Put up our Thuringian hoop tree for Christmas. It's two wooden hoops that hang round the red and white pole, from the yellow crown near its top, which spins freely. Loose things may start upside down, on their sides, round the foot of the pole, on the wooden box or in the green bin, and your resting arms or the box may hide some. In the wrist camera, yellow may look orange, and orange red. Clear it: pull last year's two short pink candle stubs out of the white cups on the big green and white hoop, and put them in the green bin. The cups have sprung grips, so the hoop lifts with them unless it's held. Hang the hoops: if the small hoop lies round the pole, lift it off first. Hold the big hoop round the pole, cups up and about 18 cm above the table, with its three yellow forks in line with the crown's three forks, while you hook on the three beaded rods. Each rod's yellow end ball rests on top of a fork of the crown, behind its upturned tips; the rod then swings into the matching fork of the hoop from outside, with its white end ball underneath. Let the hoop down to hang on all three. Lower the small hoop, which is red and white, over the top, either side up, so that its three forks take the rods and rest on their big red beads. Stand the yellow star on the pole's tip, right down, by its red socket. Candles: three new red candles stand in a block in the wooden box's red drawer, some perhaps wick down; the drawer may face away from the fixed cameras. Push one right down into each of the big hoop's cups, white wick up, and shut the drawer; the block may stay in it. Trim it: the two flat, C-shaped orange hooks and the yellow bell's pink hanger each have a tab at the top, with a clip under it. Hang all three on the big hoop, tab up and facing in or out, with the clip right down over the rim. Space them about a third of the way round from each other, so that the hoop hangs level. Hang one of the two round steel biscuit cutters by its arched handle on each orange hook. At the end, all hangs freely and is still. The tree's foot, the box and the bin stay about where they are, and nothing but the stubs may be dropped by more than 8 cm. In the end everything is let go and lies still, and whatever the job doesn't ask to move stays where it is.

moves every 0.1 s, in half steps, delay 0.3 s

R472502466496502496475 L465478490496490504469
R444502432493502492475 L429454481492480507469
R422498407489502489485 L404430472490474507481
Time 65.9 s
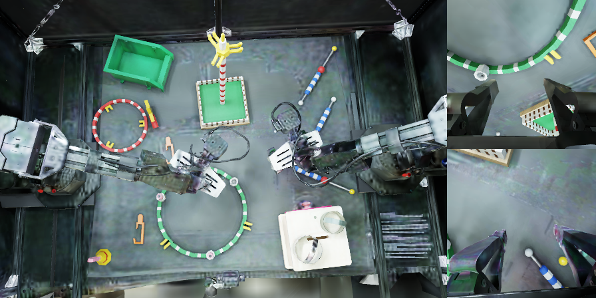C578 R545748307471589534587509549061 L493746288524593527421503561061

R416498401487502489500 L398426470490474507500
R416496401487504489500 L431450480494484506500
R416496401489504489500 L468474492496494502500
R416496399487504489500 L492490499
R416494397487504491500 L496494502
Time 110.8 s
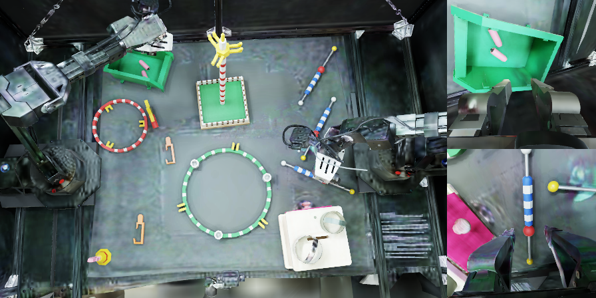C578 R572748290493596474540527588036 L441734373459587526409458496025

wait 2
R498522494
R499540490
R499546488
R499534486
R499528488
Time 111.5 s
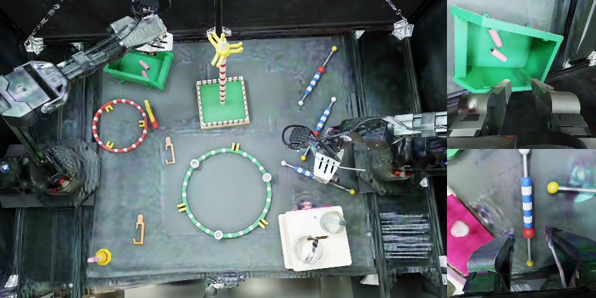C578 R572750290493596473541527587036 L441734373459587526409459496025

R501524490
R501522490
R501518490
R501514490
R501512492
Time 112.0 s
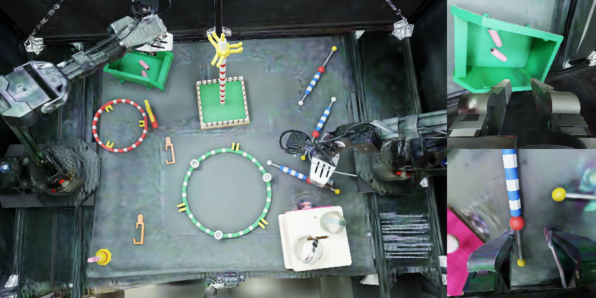C578 R572758288493596473541527587036 L441734373459587526409459496025

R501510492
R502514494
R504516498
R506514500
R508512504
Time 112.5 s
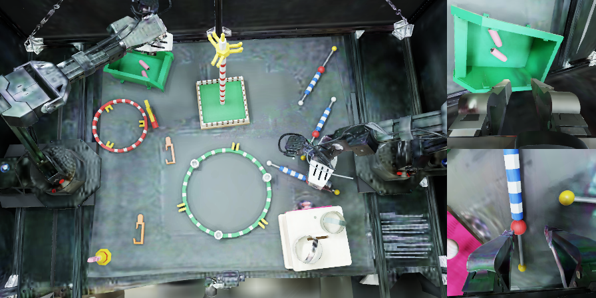C578 R571760286492596472540528587037 L441734373459587526409459496025

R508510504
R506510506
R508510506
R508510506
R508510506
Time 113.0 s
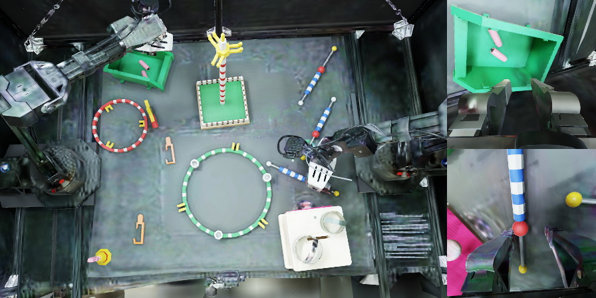C578 R570760285492596472540529587038 L441734373459587526409459496025

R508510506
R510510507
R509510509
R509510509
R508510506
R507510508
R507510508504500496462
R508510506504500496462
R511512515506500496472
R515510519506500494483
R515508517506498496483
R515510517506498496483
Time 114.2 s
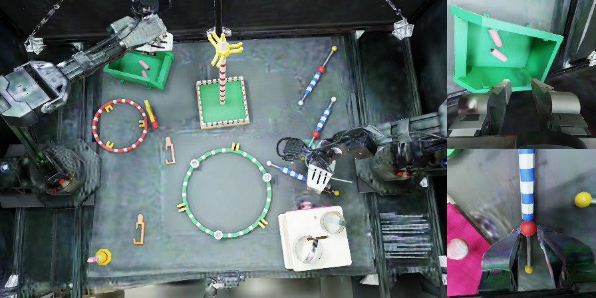C578 R569760283491595471540530587017 L441734373459587526409459496025

R513508515504500496490
R513508515
R513510515504500496490
R513510515504500496490
R513510515504500496490
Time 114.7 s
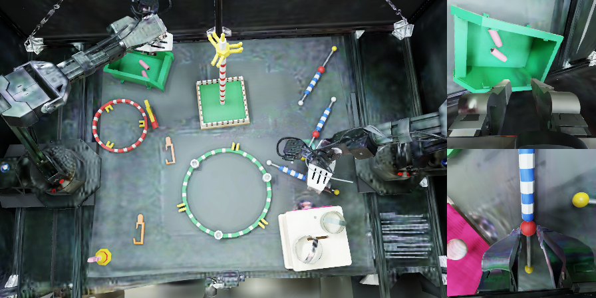C578 R569760284491596472539529587017 L441734373459587526409459496025

R515510515504500496490
R513510515504500496490
R513508515
R513510515504500496490
R513508515
R513508513
R513508513
R513510513504502496490
R513498513
R511486513
R511478511
R508470504500498498486
R499470508500502500500
R500500500500500500500
R500500500
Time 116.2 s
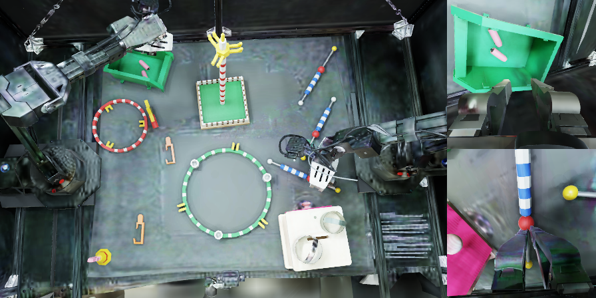C578 R572758286493596473540527588000 L441734373459587526409459496025

hold
R502496498
hold
hold
hold
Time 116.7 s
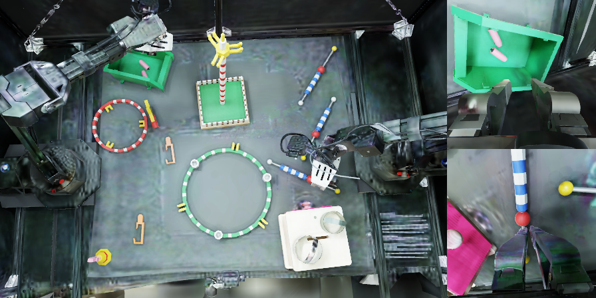C578 R572756286494596473541527587000 L441734373459587526409459496025

hold
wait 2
R486498503500500500538
R470494506500502500538
R455490511500502500528
R447488513500502502509
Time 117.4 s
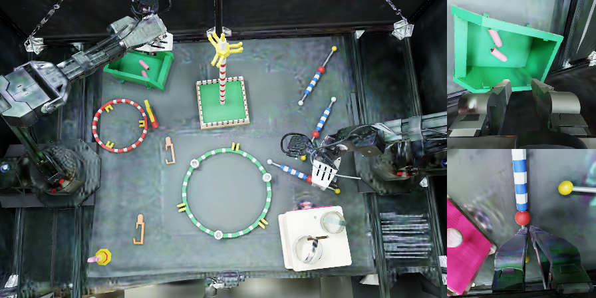C578 R572756286494596473540527587005 L441734373459587526409459496025

R449494513
R453502511
R465504508
R476510504
R482514501
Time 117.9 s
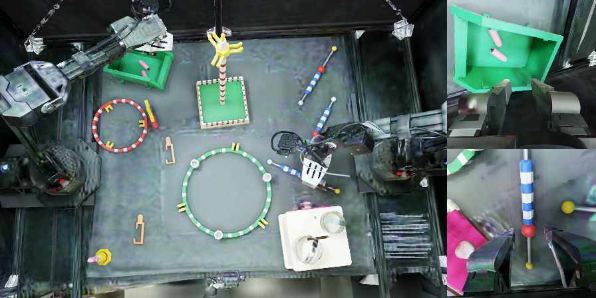C578 R565755287495596473541527587036 L441734373459587526409459496025

R484516499
R488510499
R490510499
R490510497
R492510496
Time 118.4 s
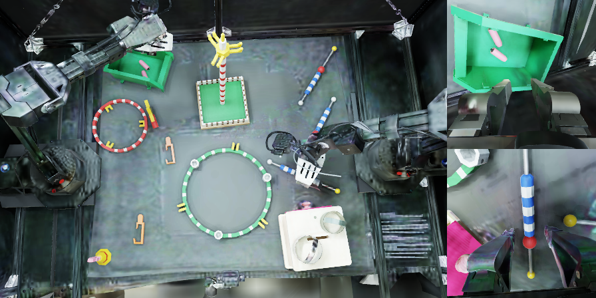C578 R562758288494596474542526587036 L441734373459587526409459496025

R492510496
R494510496
R494510496
R496508498
R496504498
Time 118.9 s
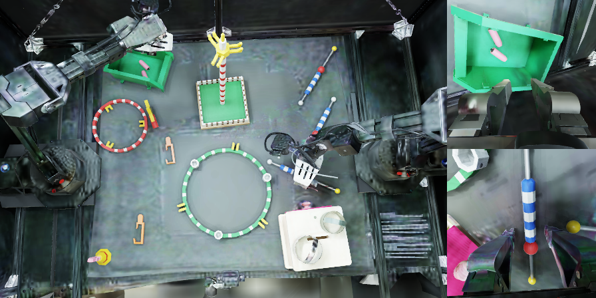C578 R562760287494596474542527587036 L441734373459587526409459496025

hold
hold
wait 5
R498500500500500500463
R498500500500500500463
R500500500500498500476
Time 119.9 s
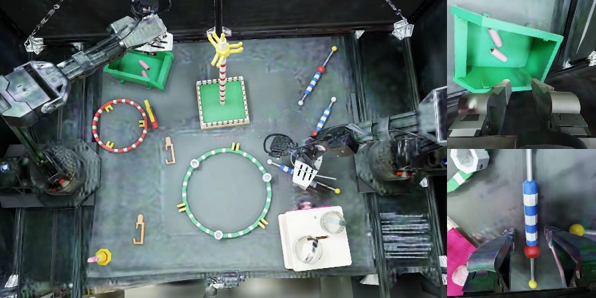C578 R561762287494596473541527587036 L441734373459587526409459496025

R498500502500500500487
R498498502500500500487
R498498502500500500487
hold
hold
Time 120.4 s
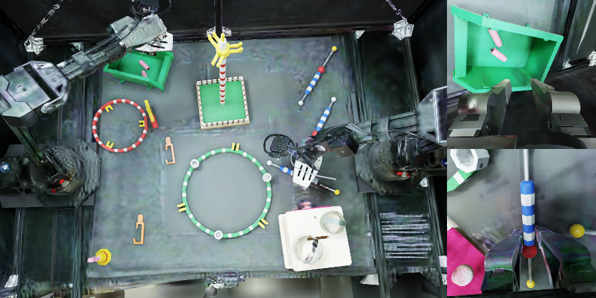C578 R561762287494596473541527587013 L441734373459587526409459496025

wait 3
R500488500
R500476500
R498466500
R496464500
R496466506502504502490
R495468514502508502490
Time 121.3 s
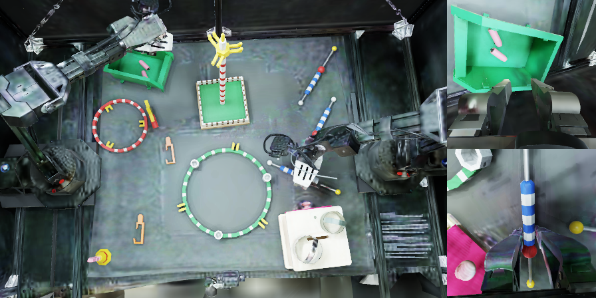C578 R562759287495596473541527587013 L441734373459587526409459496025

R495472520500512502490
R494474526500514500490
R492478536500520500490
R491482542502524500490
R490488561502536500490
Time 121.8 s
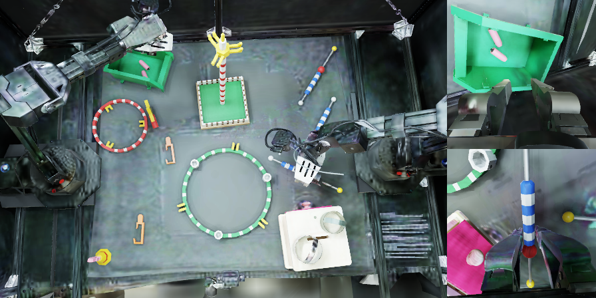C578 R561753289493596474545526585013 L441734373459587526409459496025

R487492577502542500490
R486494601502556500490
R487496613502564500490
R488498622502568498490
R488498625502568500490
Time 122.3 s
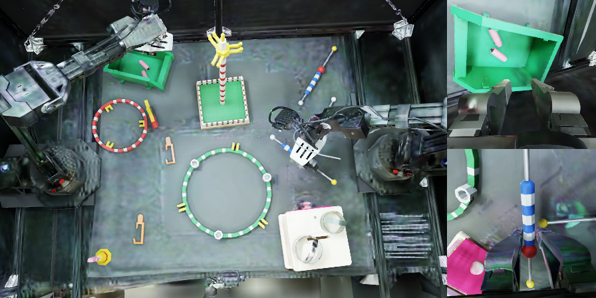C578 R559750301488597477564525573013 L441734373459587526409459496025

R492500626500566500490
R492498628502568500490
R494498628500568502490
R496498628502566502490
R498498632502568502490
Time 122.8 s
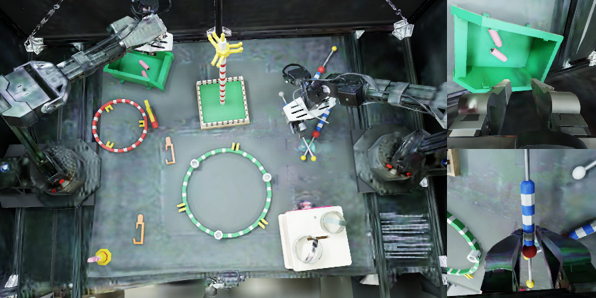C578 R557750330479597487593524527013 L441734373459587526409459496025

R498498630502568502490
R500500620502562504490
R501502610502554504490
R503516578502538502490
R501530550502522502490
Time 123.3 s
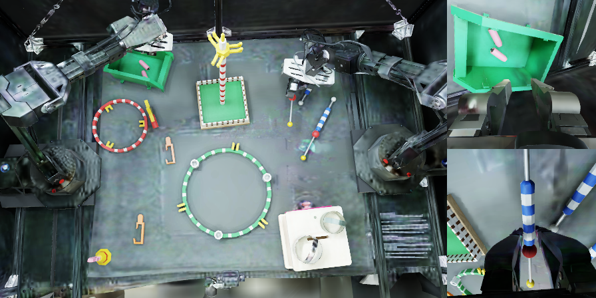C578 R556750355475597498595525482013 L441734373459587526409459496025

R500538530502512502490
R499536522502510502490
R501532516502506502490
R499530510
R502518506
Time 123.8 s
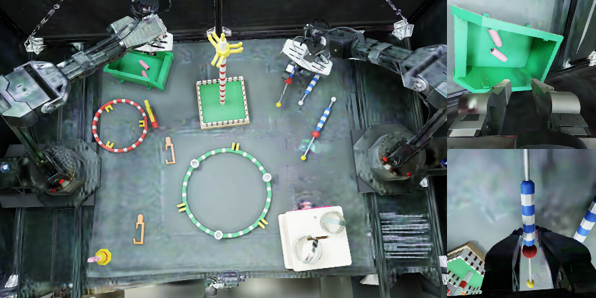C578 R557757368474597504588525460013 L441734373459587526409459496025

R502506504
R504500502
R504502502
R504500502
R504500500
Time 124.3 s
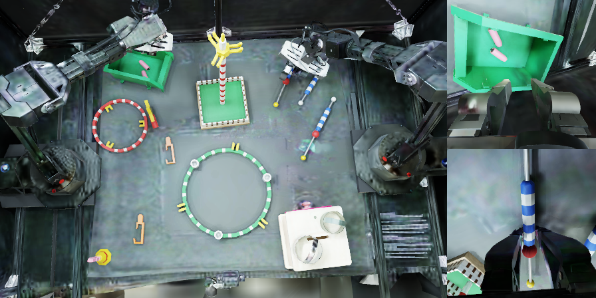C578 R556761369474596505588526460013 L441734373459587526409459496025

R504500500
hold
hold
hold
hold
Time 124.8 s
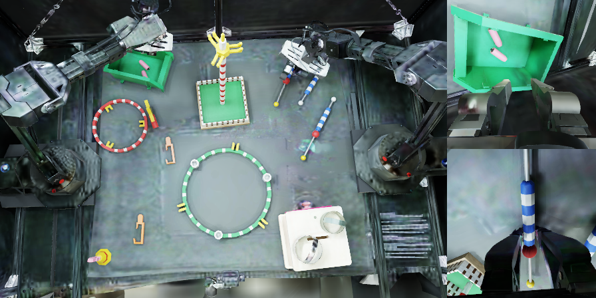C578 R557761369474596505588526460013 L441734373459587526409459496025

R500498500502500500516
R500498500502500500516
R498498500500502500513
R498496500
hold
R496498500
R498498500
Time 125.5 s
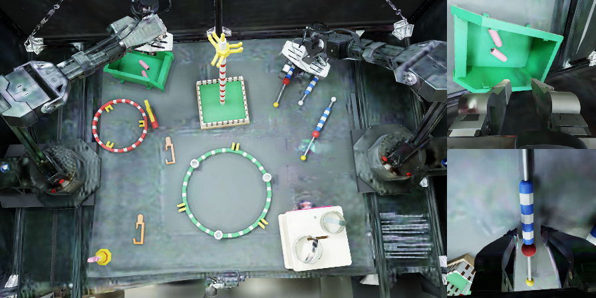C578 R557761369474596505587526459027 L441734373459587526409459496025

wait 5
R504478498
R510458497
R514444497
R518442497
R513460447486490497517
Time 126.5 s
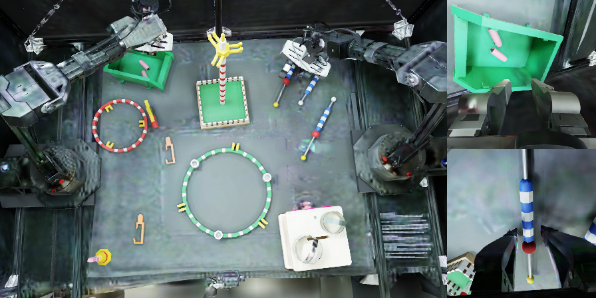C578 R557758368473596506587526459027 L441734373459587526409459496025

R509478396472482496517
R503492358462474494510
R498498340458470493500
R498498336458470493500
R500496336458470495500
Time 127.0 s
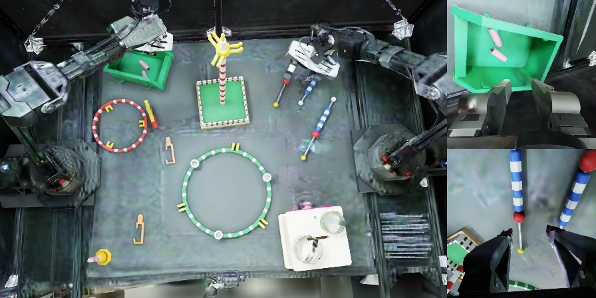C578 R560749358475597495590522462042 L441734373459587526409459496025

R502494336456470495500
R504494336454470493500
R508494334454470493500
R510492336456470493500
R512488336456470493500
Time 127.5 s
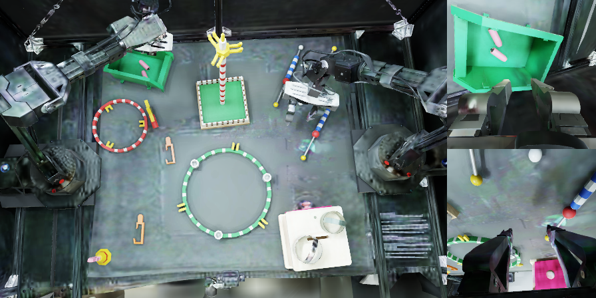C578 R559748324483591462597509479042 L441734373459587526409459496025

R512488336456470493500
R516488337454470491500
R518488339454472491500
R517494393470482492500
R513500449484492493500
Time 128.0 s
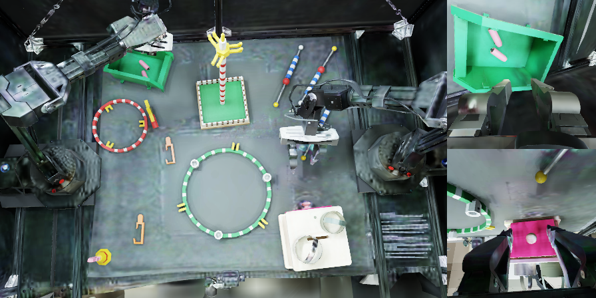C578 R560744286500573432600502502042 L441734373459587526409459496025

R507504486492500494500
R506506492494500496500
R506506494496500496500
R508506495496500496500
R506504496
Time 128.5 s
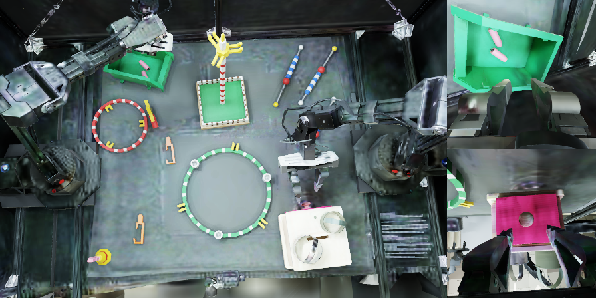C578 R562743273507565424599501510042 L441734373459587526409459496025

R504504498
hold
hold
hold
hold
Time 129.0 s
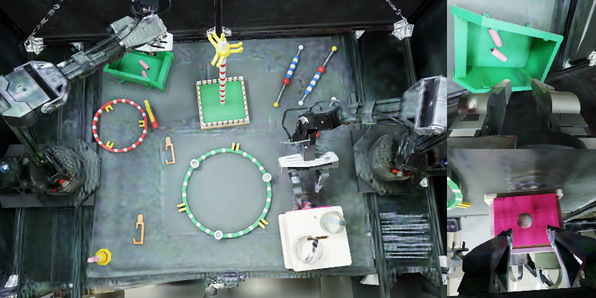C578 R562743273508564423599500510042 L441734373459587526409459496025

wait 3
R501512486
R500522476
R502526470
R502520476
R501516480
R501514484
R503512484
